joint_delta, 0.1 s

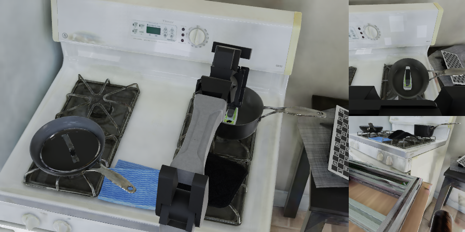R joints -5 129 138 -45 0 0, 586 -51 228, 80 -7 -59, -8 -100 0, 40. Camera -349 -123 1141, 67 15 -73, 22 -98 0

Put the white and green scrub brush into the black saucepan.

done
